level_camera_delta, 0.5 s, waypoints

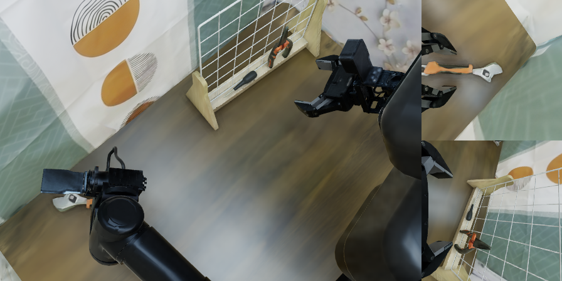R 204 781 396, -73 56 40, 48 0 88, 107. L -251 887 154, -38 93 1, 3 0 100, 60. Camera 944, 0 95 32, 100 0 0

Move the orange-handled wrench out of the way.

L481536501500503500499
